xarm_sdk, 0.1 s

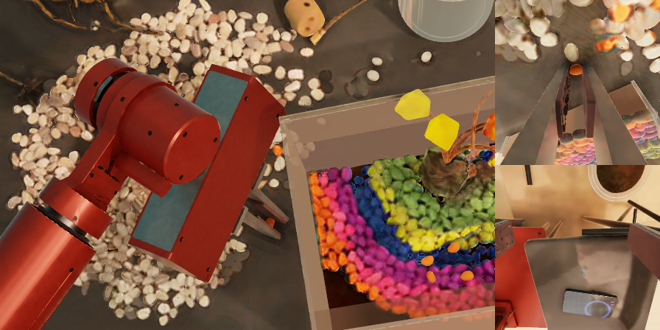R 315 -399 117, -1 3 -100, 0 -100 -3, 94. L 503 184 7, -8 -27 -96, 92 -38 3, 9. Camera 242 45 1106, 27 14 -95, 4 -99 -13
right.set_servo_cartesian([315.0, -399.5, 117.2, -178.4, 0.4, 0.0])
right.set_gripper_position(850)
left.set_servo_cartesian([503.4, 184.5, 6.7, 178.0, 16.3, 67.0])
left.set_gripper_position(82)

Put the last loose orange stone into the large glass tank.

right.set_servo_cartesian([315.1, -399.5, 117.3, -178.3, 0.4, -0.1])
left.set_servo_cartesian([503.6, 185.3, 10.5, 178.0, 16.3, 67.0])
left.set_gripper_position(35)
